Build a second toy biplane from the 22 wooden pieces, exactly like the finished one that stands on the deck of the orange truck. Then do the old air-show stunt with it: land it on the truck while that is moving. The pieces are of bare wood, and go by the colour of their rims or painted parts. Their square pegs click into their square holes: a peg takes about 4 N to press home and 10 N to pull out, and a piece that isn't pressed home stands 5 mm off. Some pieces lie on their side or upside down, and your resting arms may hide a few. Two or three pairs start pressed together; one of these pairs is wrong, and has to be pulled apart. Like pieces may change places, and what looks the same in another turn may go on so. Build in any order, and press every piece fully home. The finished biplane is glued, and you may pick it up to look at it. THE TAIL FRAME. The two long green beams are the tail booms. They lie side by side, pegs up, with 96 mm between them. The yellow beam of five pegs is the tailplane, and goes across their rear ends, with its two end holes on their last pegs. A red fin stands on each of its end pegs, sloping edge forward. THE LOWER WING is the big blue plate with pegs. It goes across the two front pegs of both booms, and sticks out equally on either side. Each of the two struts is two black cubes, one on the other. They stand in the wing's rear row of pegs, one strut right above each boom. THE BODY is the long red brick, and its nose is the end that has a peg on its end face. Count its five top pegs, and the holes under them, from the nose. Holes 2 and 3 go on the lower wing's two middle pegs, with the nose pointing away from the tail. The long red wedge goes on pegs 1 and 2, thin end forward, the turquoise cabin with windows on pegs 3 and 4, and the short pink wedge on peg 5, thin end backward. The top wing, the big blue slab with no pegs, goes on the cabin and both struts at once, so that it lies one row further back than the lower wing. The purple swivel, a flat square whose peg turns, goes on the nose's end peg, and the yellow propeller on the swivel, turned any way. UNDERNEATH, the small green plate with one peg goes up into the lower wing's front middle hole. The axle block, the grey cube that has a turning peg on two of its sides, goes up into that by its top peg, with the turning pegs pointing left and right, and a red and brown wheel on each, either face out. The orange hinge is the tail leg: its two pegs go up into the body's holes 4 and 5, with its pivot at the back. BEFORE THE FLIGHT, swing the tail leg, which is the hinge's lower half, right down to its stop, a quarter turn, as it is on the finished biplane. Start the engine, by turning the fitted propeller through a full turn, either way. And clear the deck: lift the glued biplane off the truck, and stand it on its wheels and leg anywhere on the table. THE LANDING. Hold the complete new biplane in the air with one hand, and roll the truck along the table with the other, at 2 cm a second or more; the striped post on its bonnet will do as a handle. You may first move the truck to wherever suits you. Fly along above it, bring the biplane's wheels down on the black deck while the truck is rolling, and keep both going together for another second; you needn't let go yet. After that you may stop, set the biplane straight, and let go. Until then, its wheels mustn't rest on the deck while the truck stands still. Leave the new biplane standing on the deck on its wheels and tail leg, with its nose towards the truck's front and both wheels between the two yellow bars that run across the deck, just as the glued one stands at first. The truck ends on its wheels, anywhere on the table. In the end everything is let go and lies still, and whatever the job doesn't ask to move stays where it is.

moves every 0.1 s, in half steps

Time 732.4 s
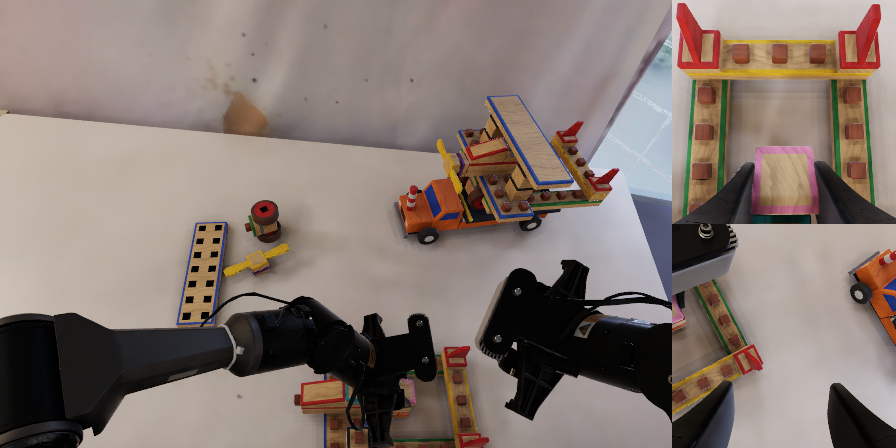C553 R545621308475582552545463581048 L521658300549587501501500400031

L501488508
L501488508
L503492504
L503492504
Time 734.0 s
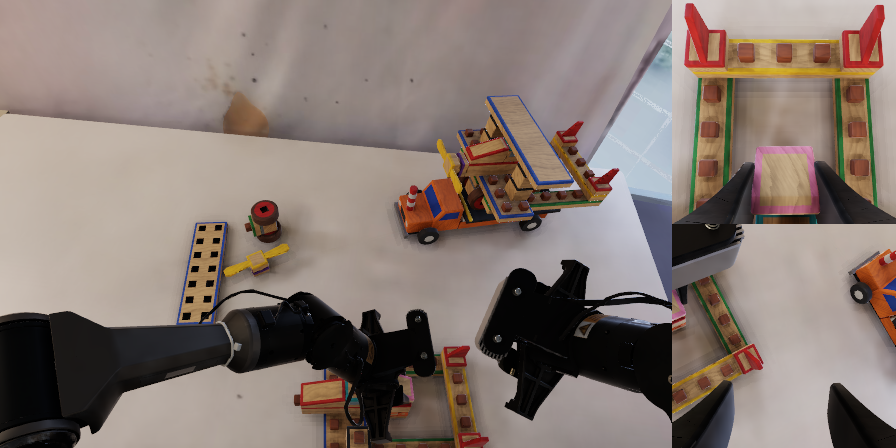C553 R545621308475582552545463581048 L521657301549587501502500400031

L502510498
L502512498
L501514496
L501516496
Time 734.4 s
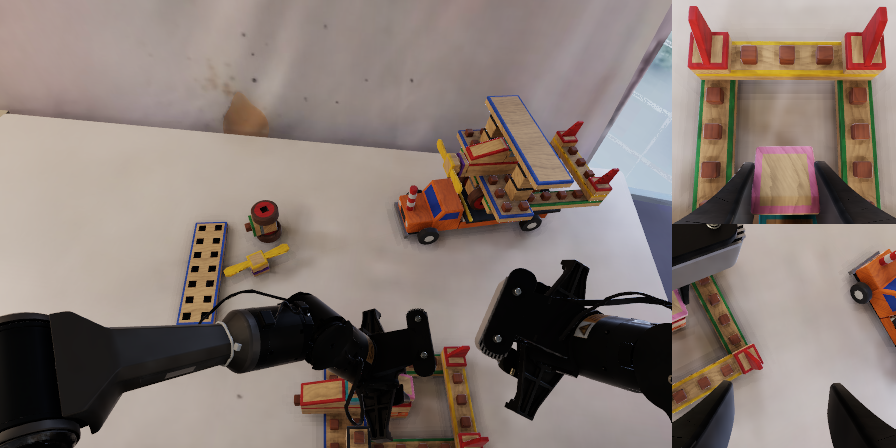C553 R545621308475582552545463581048 L521657301550587502502501400031

L501516494
L501514494
L501514494
L499514494
L499514494
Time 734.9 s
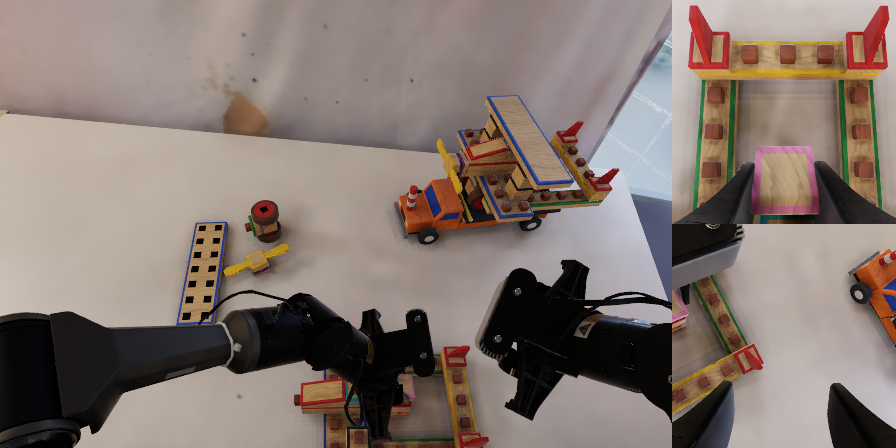C553 R545621308475582552545463581048 L521658302550587502502501400031

L499512496
L501508496
L499508496
L499506496
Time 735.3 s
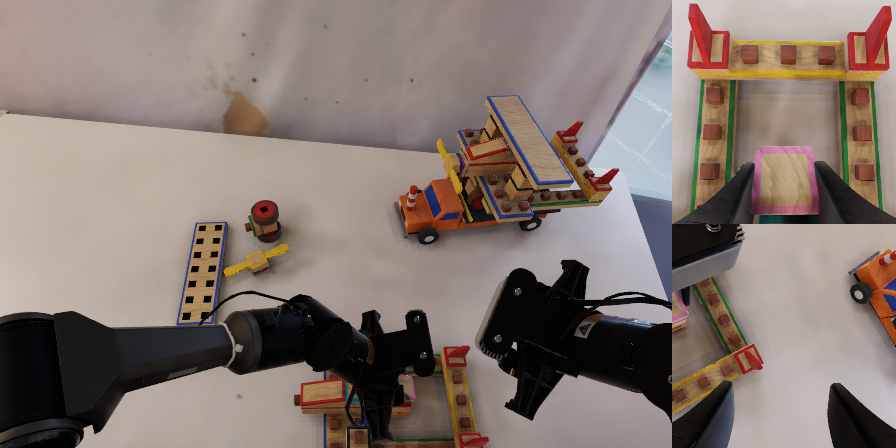C553 R545621308475582552545463581048 L521658302550586502503501400031

L497506496
L497506496
L497506496
L497504496
L498504498
L498504498
L497504496
L498504498
L500504498
L500504498
L500504498
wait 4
L500492500500500498490
L503482504502498498490
L500484502500500500490
L498486498500502500490
L500488500
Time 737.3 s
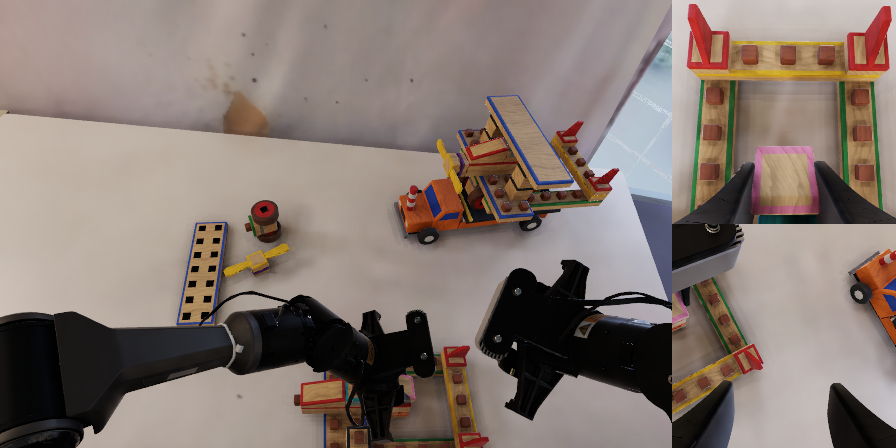C553 R545621308475582552545463581048 L521658302550586502503501400031

L502488502
L500488502
L500488502
L500488502
L500488502
L500488502
L500490502
L500490502
L502490502
L503490504
L503490506
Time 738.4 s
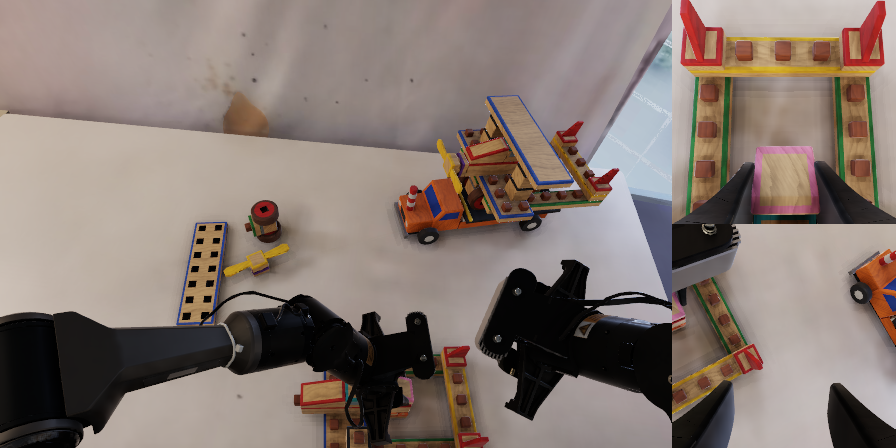C553 R545621308475582552545463581048 L521658301549587501502500400031

L505490505
L505492505
L503492504
L503494504
L503494504
L503496504
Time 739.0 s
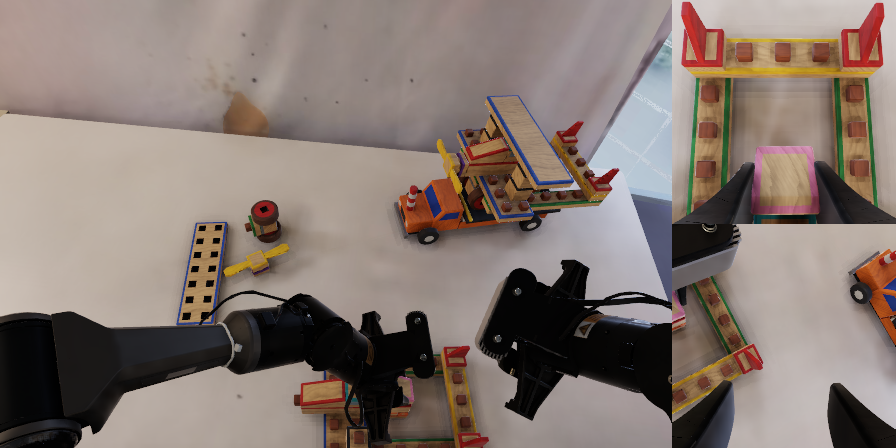C553 R545621308475582552545463581048 L521658301549587501502500400031

L502496502
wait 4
L500502498
L499504494
L499506494
L499508494
L499510494
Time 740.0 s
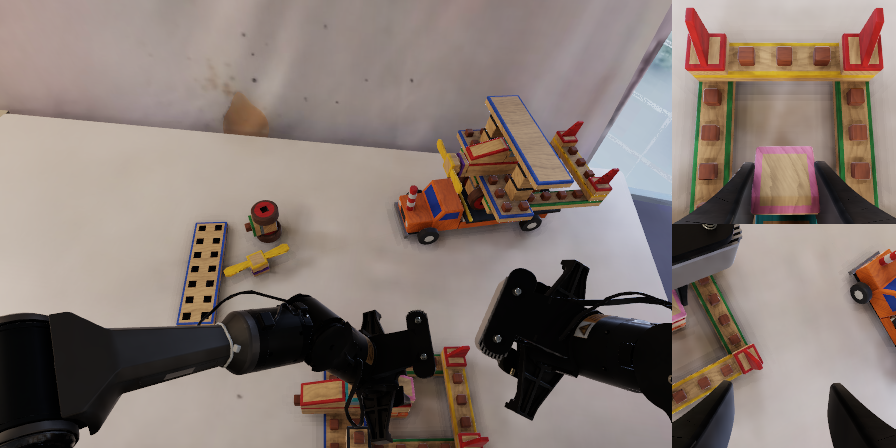C553 R545621308475582552545463581048 L521657301550586502502501400031

L497512494
L497514494
L497516492
L499514492
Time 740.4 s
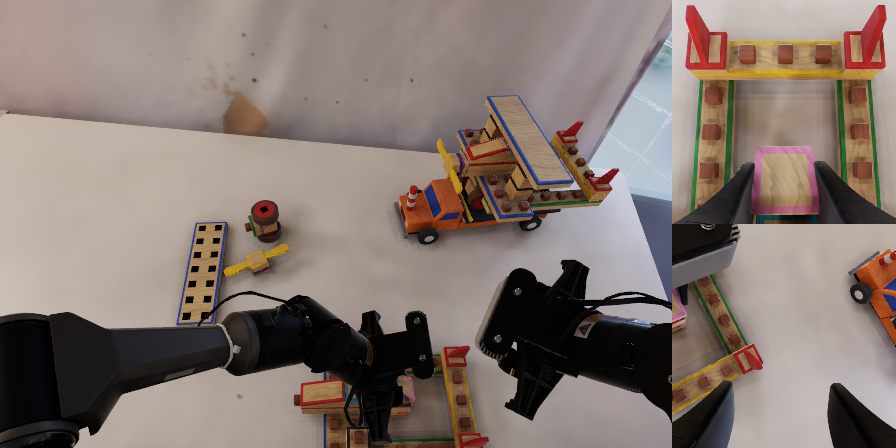C553 R545621308475582552545463581048 L521658301550586502502501400031

L499512492
L499510492
L499512492
L499512492
L499510494
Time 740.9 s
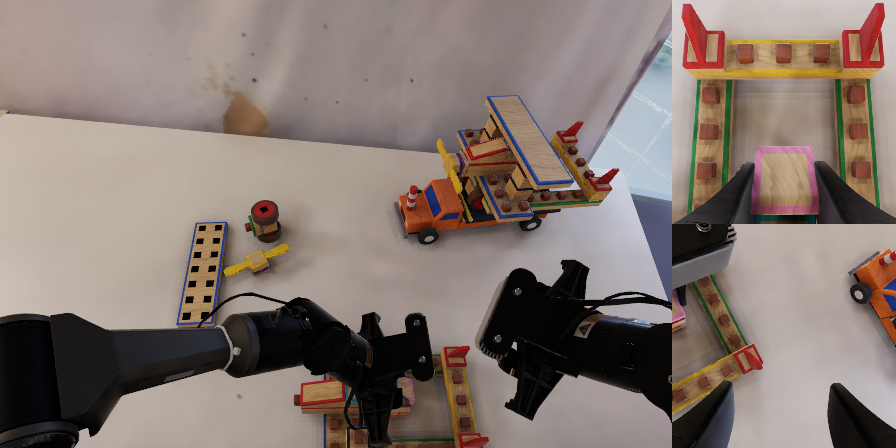C553 R545621308475582552545463581048 L521658301551586502502501400031

L499508496
L499506496
L497506496
L497506496
L498506498
L498506498
L498506498
L498504498
L498504498
L498504498
L498504498
L498504498
L498504498
L498504498
L498504498
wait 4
L498500502
L497498506498500502490
L497498506
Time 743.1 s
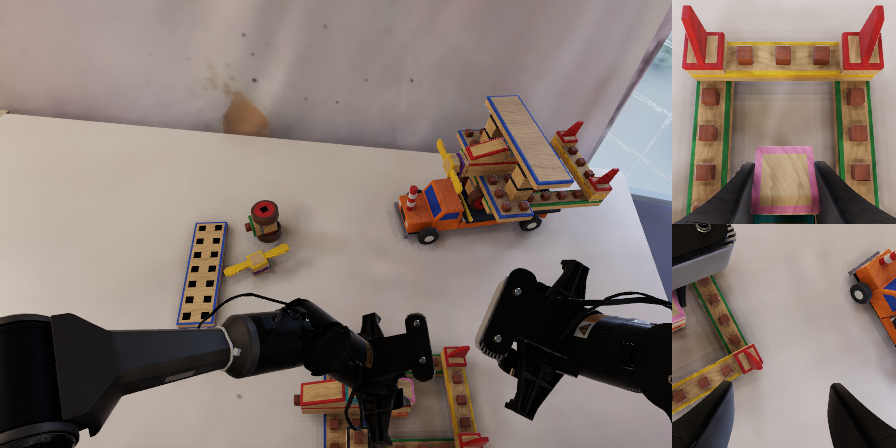C553 R545621308475582552545463581048 L521658301551586502502501400031

L497498508
L493498511
L491500511
L496500513
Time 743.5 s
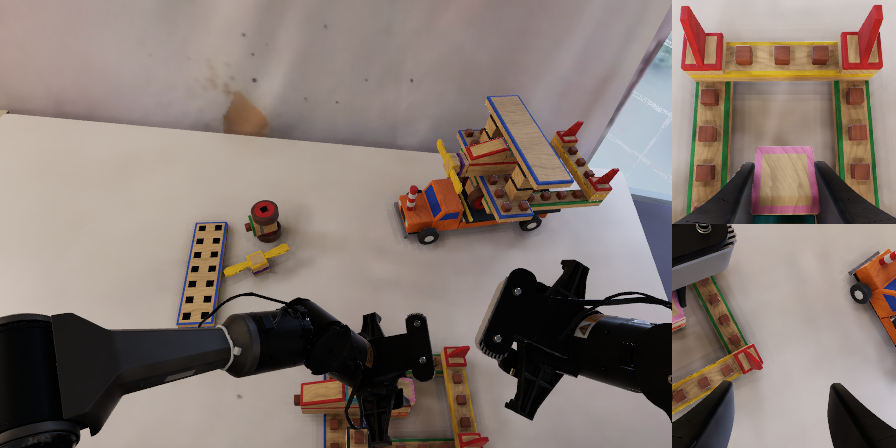C553 R545621308475582552545463581048 L521658301551586502501501400031

L500500516
L505500509
L513500504
L506500497
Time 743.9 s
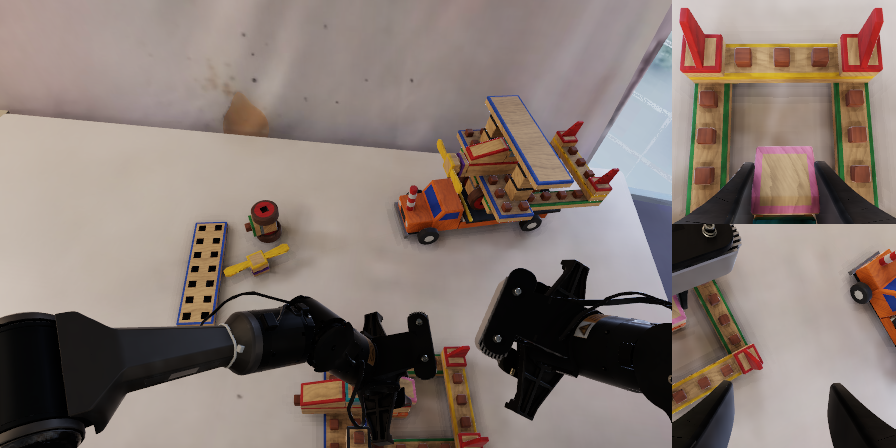C553 R545621308475582552545463581048 L522658301551586501501500400031

L497502492
L489502495
L484504500
L480504505
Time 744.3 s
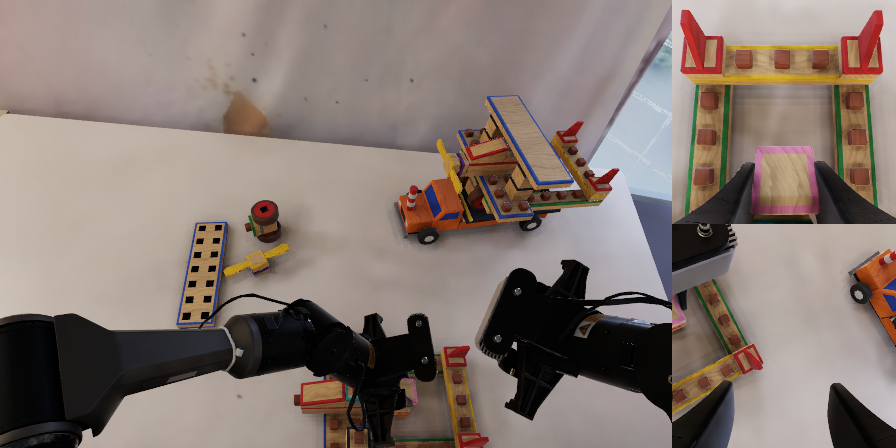C553 R545621308475582552545463581048 L522658300551586502502501400031

L487502510
L492502513
L495504509
L499504504
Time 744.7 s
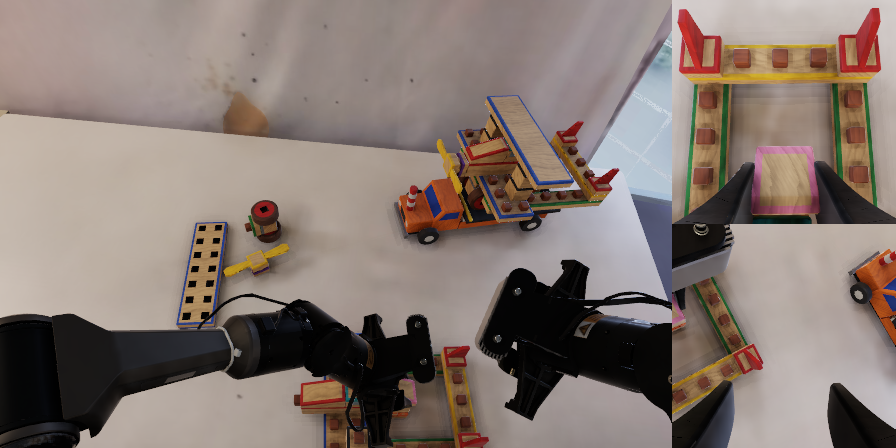C553 R545621308475582552545463581048 L522658300551586502501501400031

L499504504
L497504506
L497504508
L497504508
L497504508
L497504508
L497504508
L497504508
L499492504500500500490
L502478502502500498490
L499482506500498500490
L493484511499498504490
L495486511
L498488512
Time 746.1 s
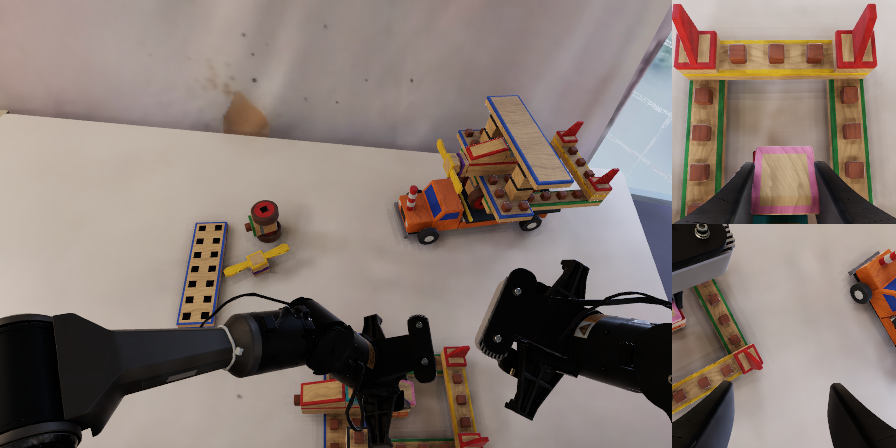C553 R545621308475582552545463581048 L521658300550587500501500400031

L500488512
L500488512
L499488510
L501488510
L500488512
L501488510
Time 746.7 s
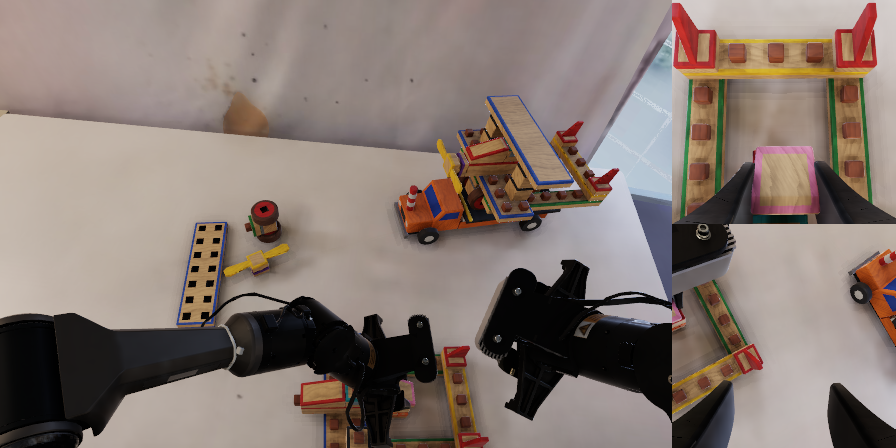C553 R545621308475582552545463581048 L521658300549587500501500400031

L501488510
L501490508
L501492508
L501494506
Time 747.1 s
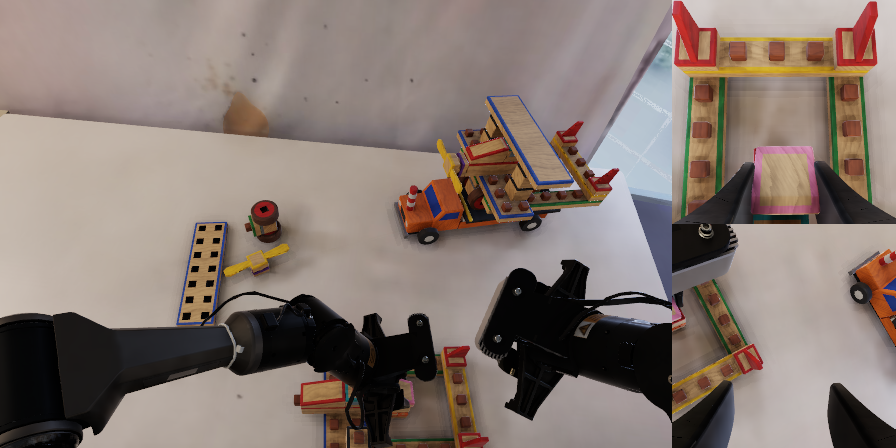C553 R545621308475582552545463581048 L521658300548587500501499400031

L501494504
L501494504
L502494502
L502496500
L502496500
L502496500
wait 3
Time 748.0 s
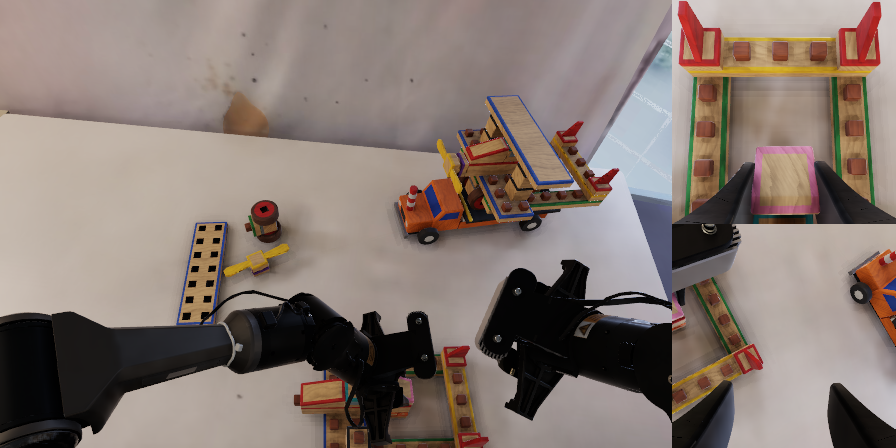C553 R545621308475582552545463581048 L521658300549587500501500400031

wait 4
L500502500
L498502502
L498504502
L498506502
L498508502
L498510502
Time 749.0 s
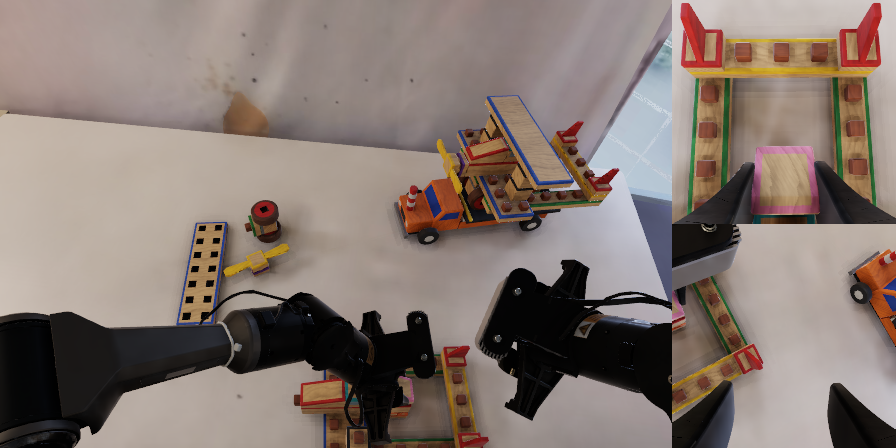C553 R545621308475582552545463581048 L521658301549587501501500400031

L498510500
L498512500
L498514500
L498514500
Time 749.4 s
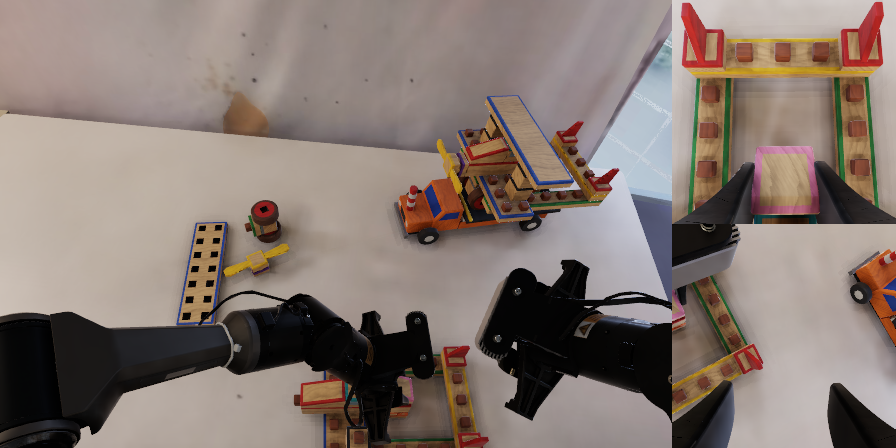C553 R545621308475582552545463581048 L521658301549587501501501400031

L498512500
L498512500
L498512500
L498512500
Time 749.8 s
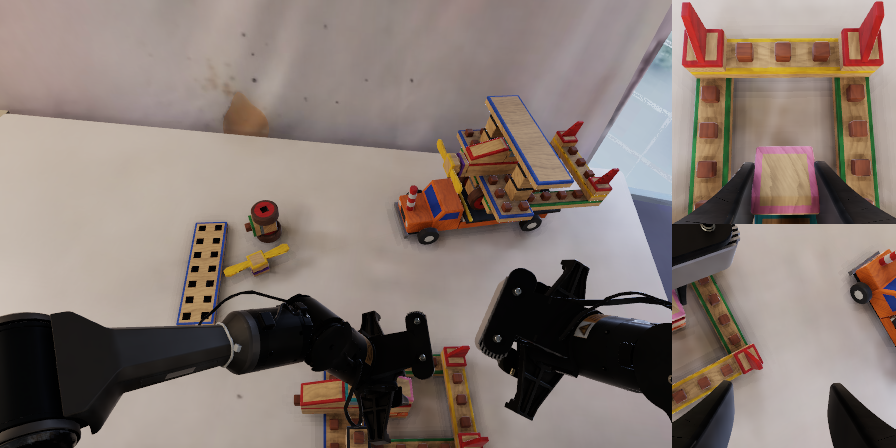C553 R545621308475582552545463581048 L521658301550587501501500400031

L500510500
L498510500
L498508500
L498504500
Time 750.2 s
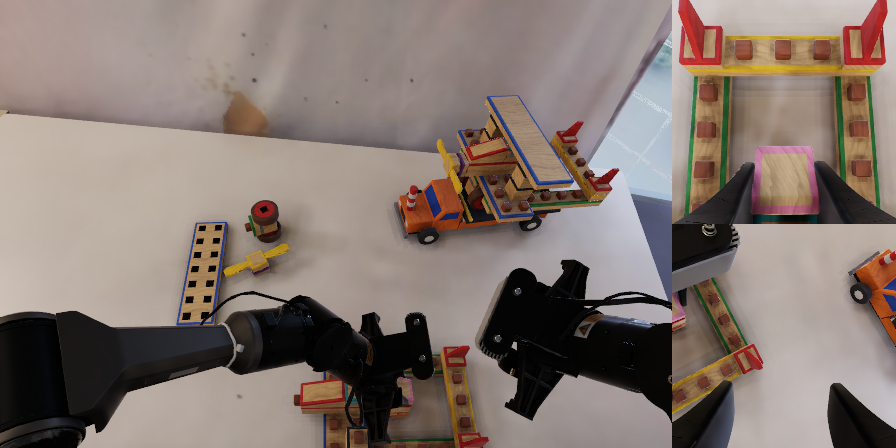C553 R545621308475582552545463581048 L521659301549587501502500400031

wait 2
L500506498
L502510498
L497528494501500504490
L491542491497502508490
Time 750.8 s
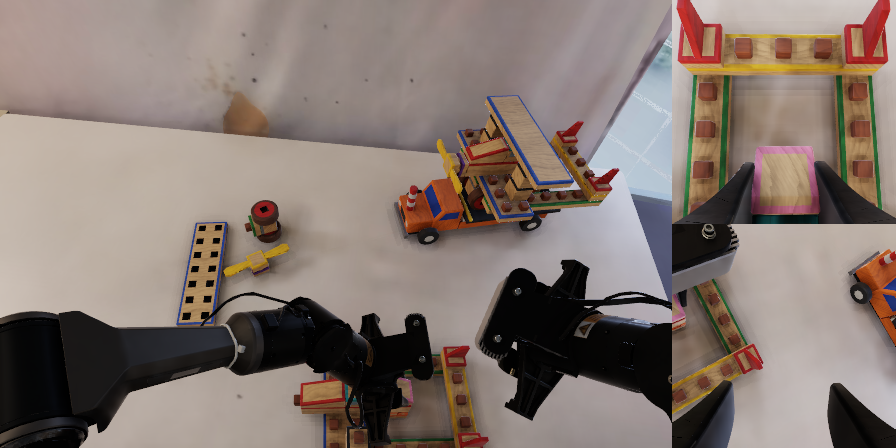C553 R545621308475582552545463581048 L521660301549587501502500400031

L482560486492502517490
L471574482488502528490
L469572478493502525490
L466576476499502520490
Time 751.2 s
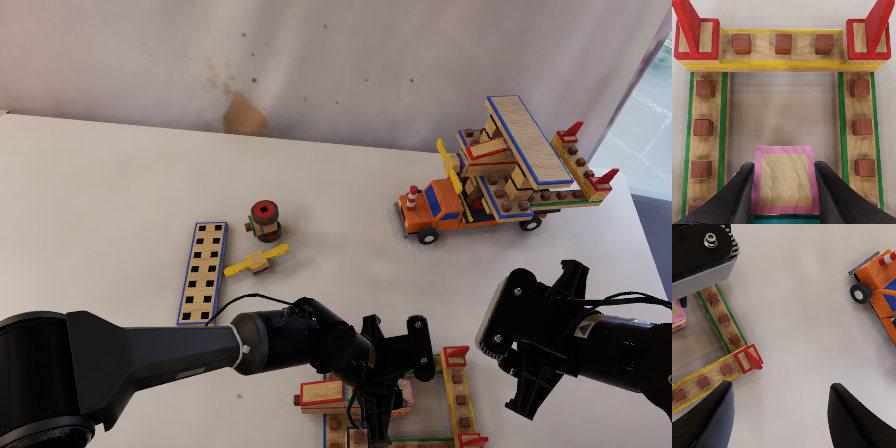C553 R545621308475582552545463581049 L521661301548588501502500400031

L465574481496502513490
L470570484493502505490
L470570486486502512490
L472568484480502519490
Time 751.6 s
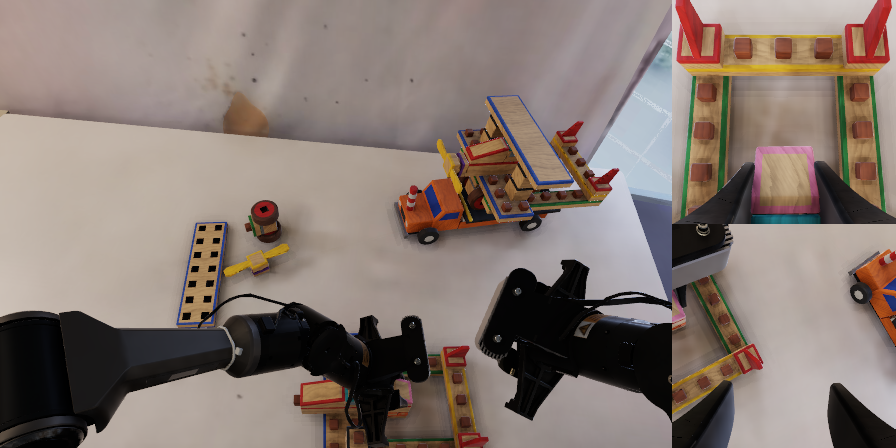C553 R545621308475582552545463581049 L521661301552585501502500400031

L471570480487502524490
L471570480493502525490
L486540488498500514490
L497512496501500506490
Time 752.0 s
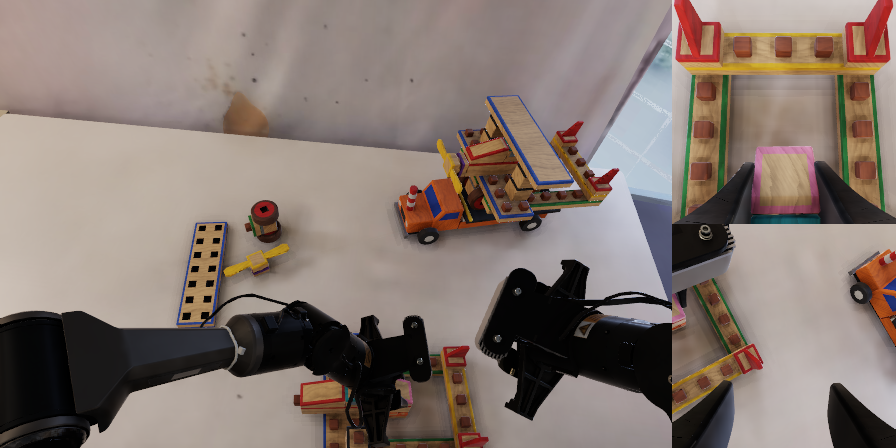C553 R545621308475582552545463581049 L521661301551586501502500400031

L499506496499500504490
L502500498500500502490
hold
L501504496
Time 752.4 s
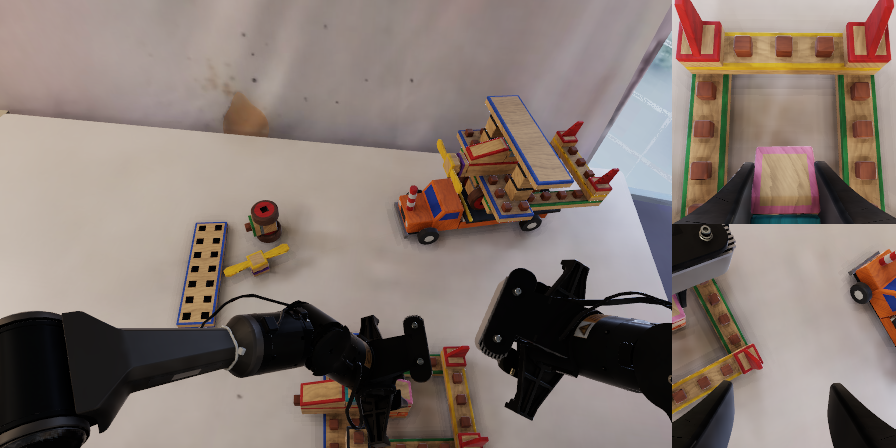C553 R545621308475582552545463581049 L521661301550586501502500400031

L502504498
L502504498
hold
hold
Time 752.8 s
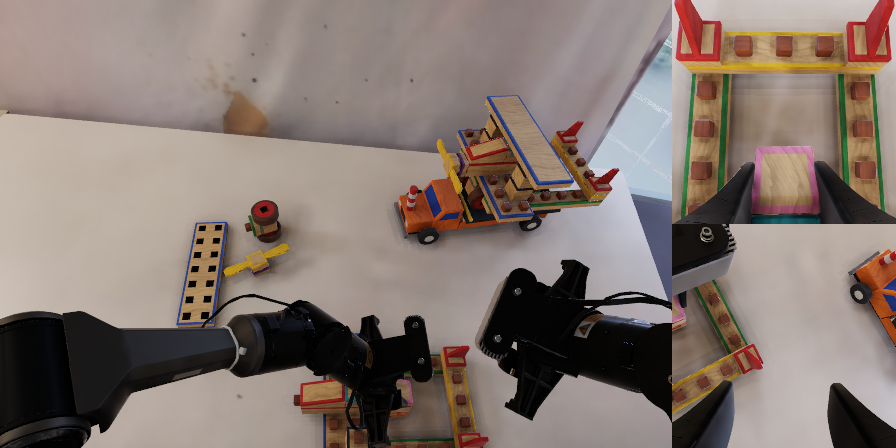C553 R545621308475582552545463581049 L521661301550587501502500400031

hold
hold
L500500500500500500540
L500498500502500498540
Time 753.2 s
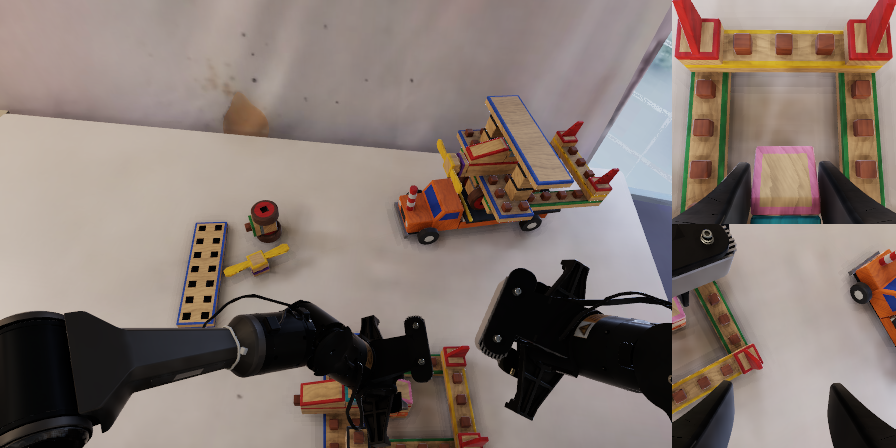C553 R545621308475582552545463581049 L520662301549587501502500400047

L490480501502500498540
L480452503501498496528
L483416506505498489513
L489390510506498485505
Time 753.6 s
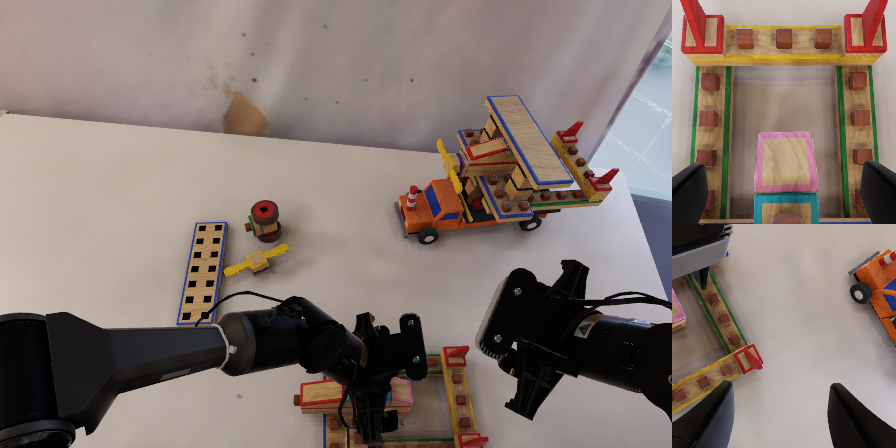C553 R545621308475582552545463581049 L518657301549587502502501400085

L492388533510488483500
L493394555511478480500
L478422572508468485500
L462446576505462489500
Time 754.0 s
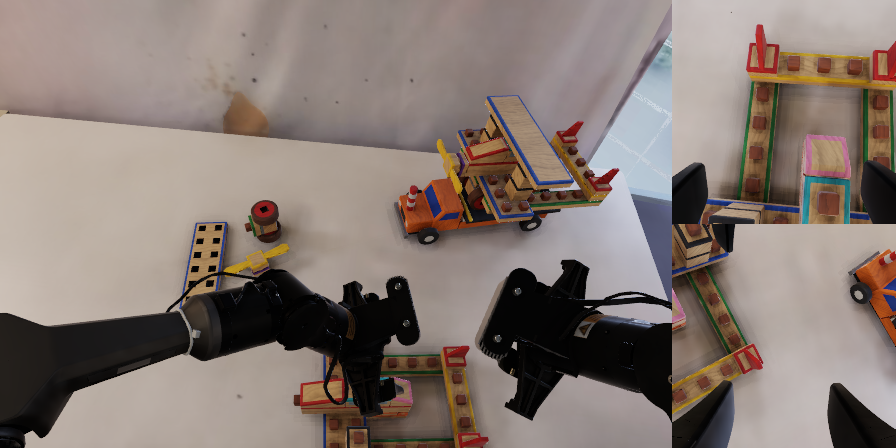C553 R545621308475582552545463581049 L516646310553584512513505401085

L466462559503468492500
L457472556503466494500
L449478557503464494500
L456478550503468494500
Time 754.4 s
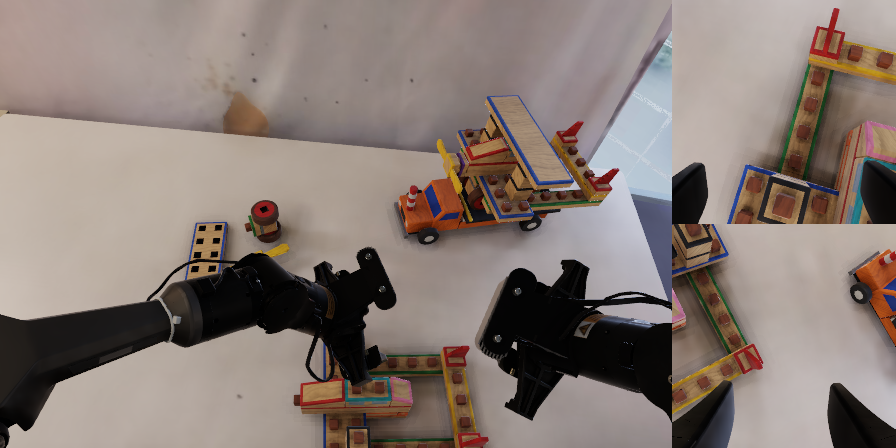C553 R545621308475582552545463581049 L508646319549584521532505405085

L453480553503466494500
L447480554503464494500
L454480547503470494500
L448480547503468494500
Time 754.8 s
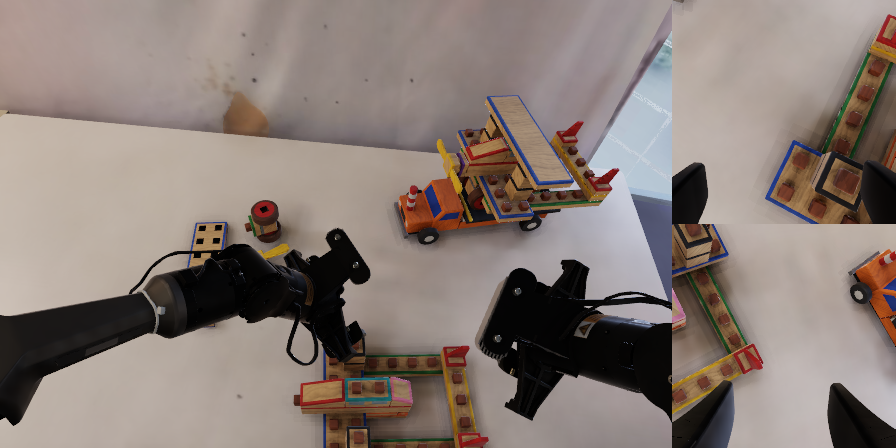C553 R545621308475582552545463581049 L501647326544585529547506412085

L442480550505464491500
L451480541505468491500
L445480542505466491500
L439482545505464491500
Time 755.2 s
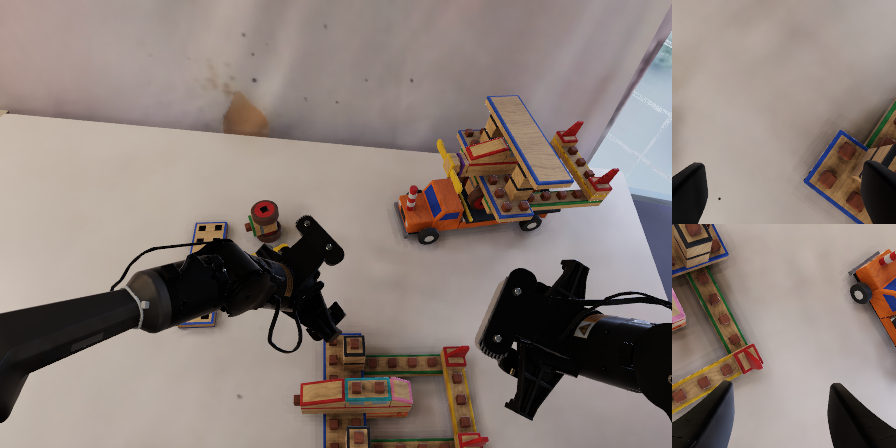C553 R545621308475582552545463581049 L491647333537585537564506423085

L449480537505470491500
L443480538507468491500
L437480539507466489500
L446480534507470489500
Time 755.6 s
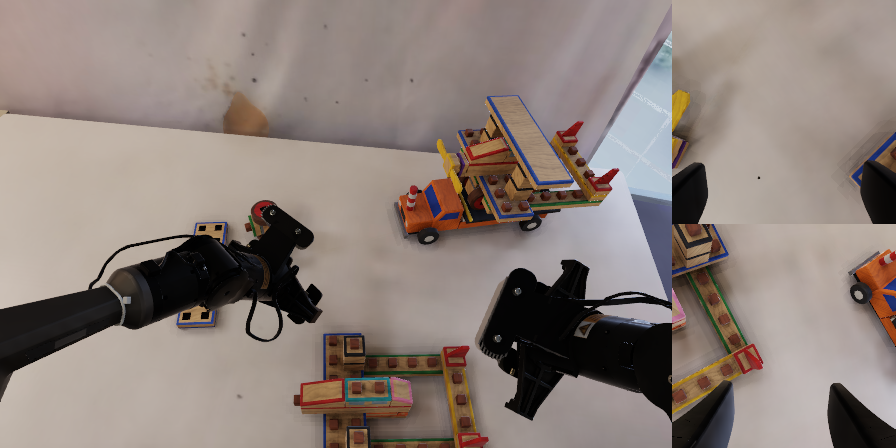C553 R545621308475582552545463581049 L481648339531584544577506436085

L442480532507468489500
L436482533507464489500
L447480527507470489500
L441482526507468489500
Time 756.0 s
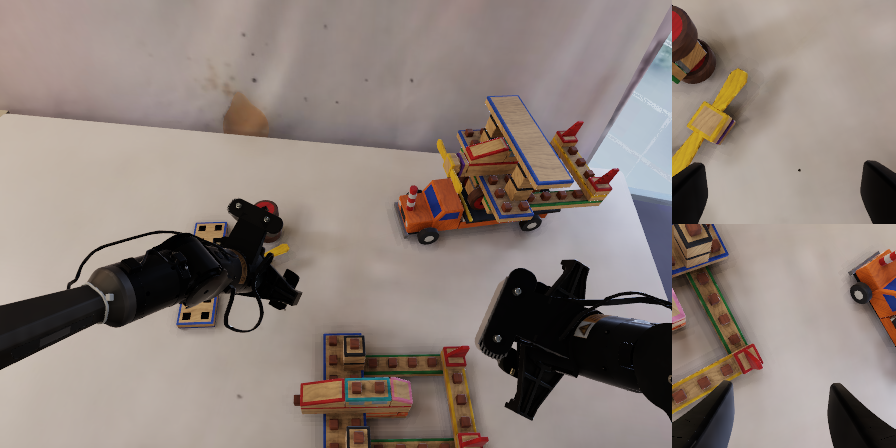C553 R545621308475582552545463581049 L472649344524583550587505450085

L433482527509466489500
L444482522509470489500
L440484520509468489500
L432486519508466487500
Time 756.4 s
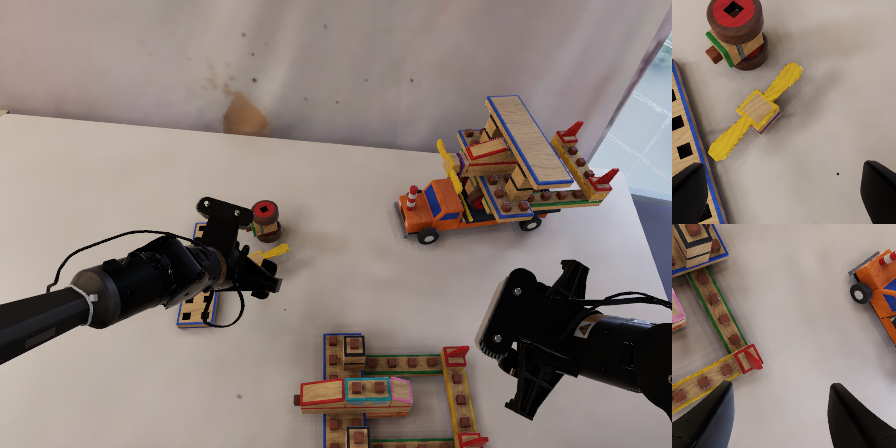C553 R545621308475582552545463581049 L461650347516582555595503468085

L444484516506472487500
L439490512506470487500
L433494509506468487500
L442492506507472489500
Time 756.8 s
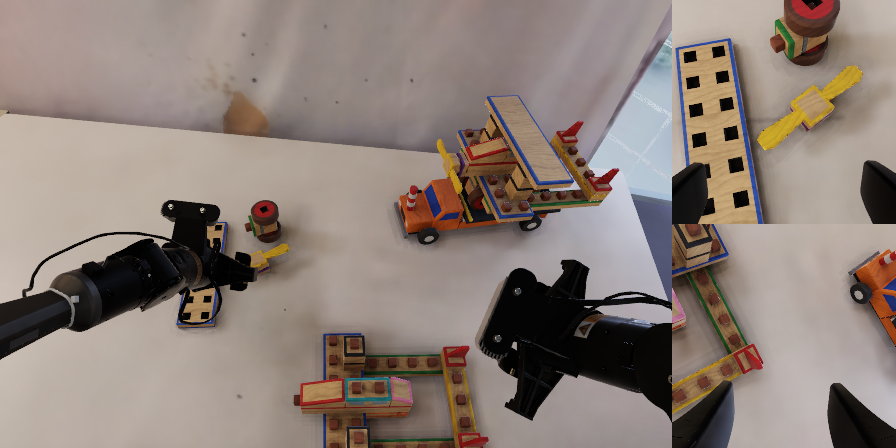C553 R545621308475582552545463581049 L451651349510581558599500483085

L443504498503472492500
L442516492501472492500
L444522489499474492500
L460528485495482497500
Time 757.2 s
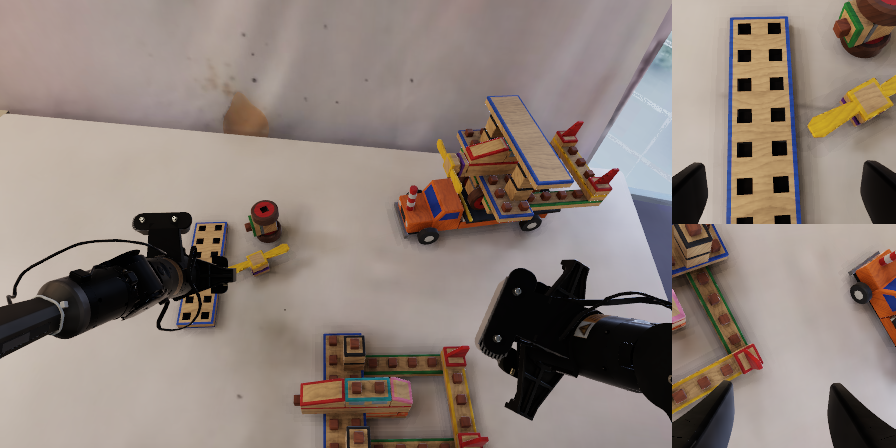C553 R545621308475582552545463581049 L440656348501582557600498501085

L477532483494492499500
L488534484492498501500
L492530485492500501500
L494520489494500501500
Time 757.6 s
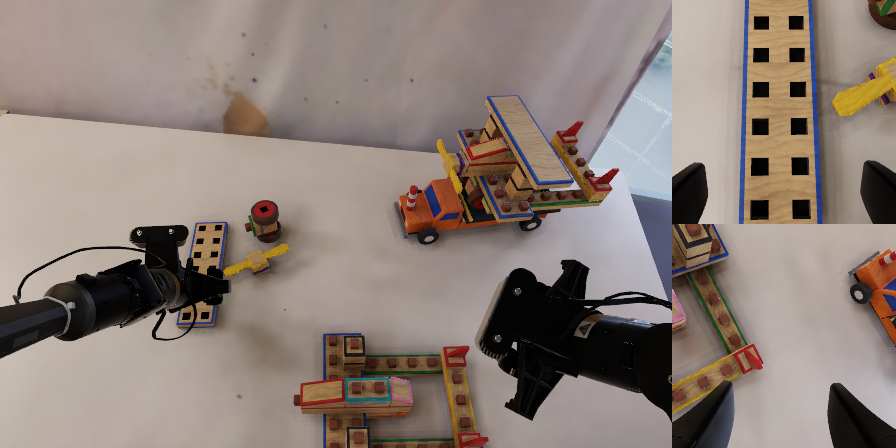C553 R545621308475582552545463581049 L437662345498585552600500503085

L497516496
L498512502
L501512504
L501510506502500498500
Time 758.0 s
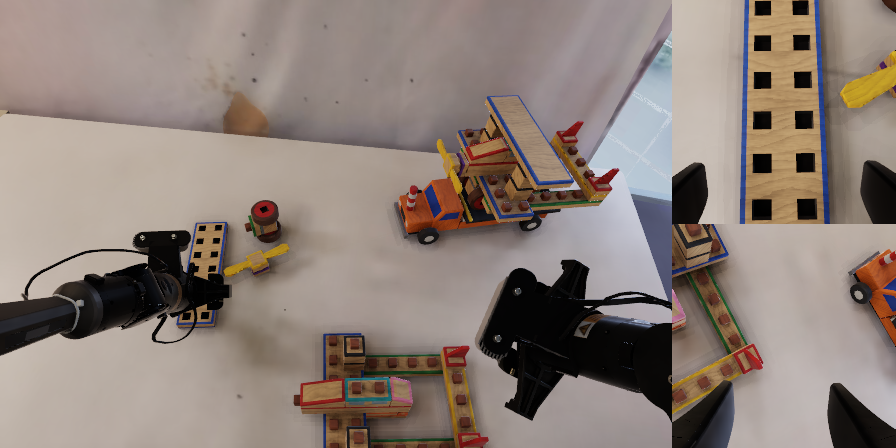C553 R545621308475582552545463581049 L437666345498586551600501503085

L501510506
L499510506500498498500
L501504504
hold
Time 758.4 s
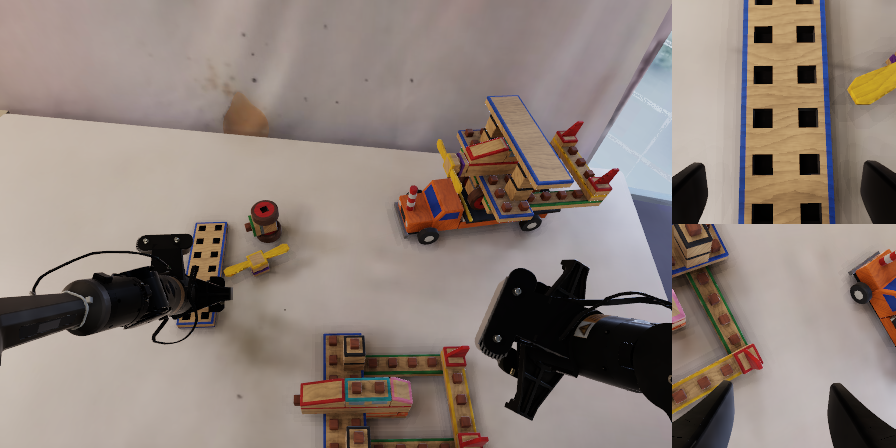C553 R545621308475582552545463581049 L436669345497587549600501504085

L503490504
L503490504
L503490504
L503490504
L501490504
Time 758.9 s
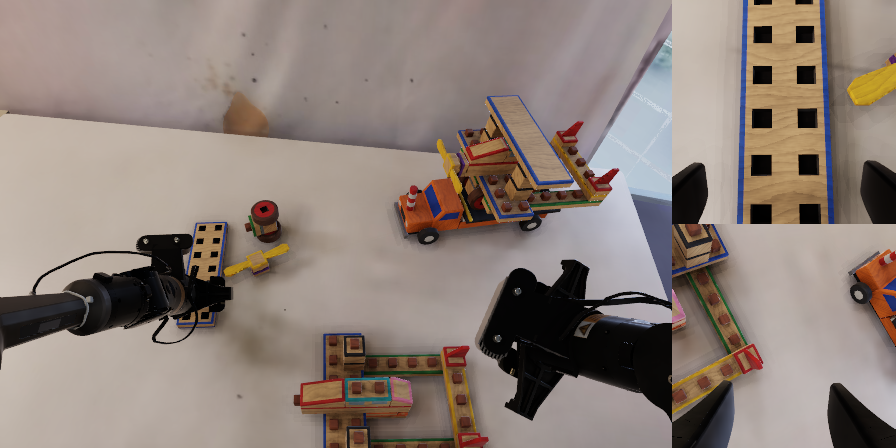C553 R545621308475582552545463581049 L437669345498587550600501504085

L501492504
L500494502
L502496502
hold
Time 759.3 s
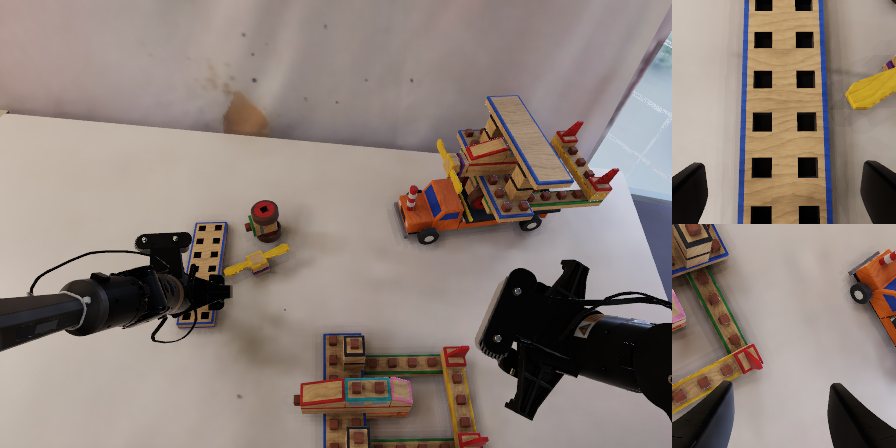C553 R545621308475582552545463581049 L437668345498586550600500504085

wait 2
L501514508
L500528518
L500528516
L500530516
